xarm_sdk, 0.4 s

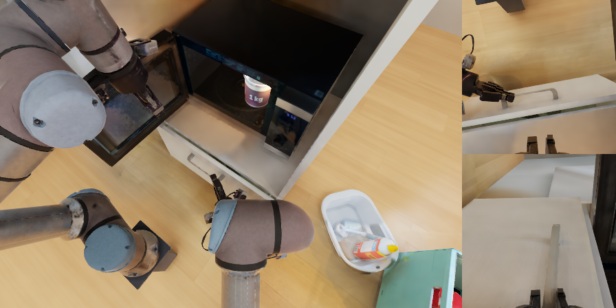R 380 257 260, 53 84 -14, 8 12 99, 16. L 331 369 657, 16 -9 -98, 22 97 -5, 10. Camera 152 7 1094, 38 28 -88, 59 -81 0
right.set_servo_cartesian([380.0, 257.0, 260.4, 98.3, -0.3, 147.9])
right.set_gripper_position(157)
left.set_servo_cartesian([331.0, 368.9, 657.3, -177.2, 10.2, 167.5])
left.set_gripper_position(93)

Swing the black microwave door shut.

right.set_servo_cartesian([408.1, 255.3, 260.4, 98.4, -0.2, 147.6])
right.set_gripper_position(0)
left.set_servo_cartesian([320.1, 503.0, 697.7, -177.8, 18.1, 139.6])
left.set_gripper_position(62)
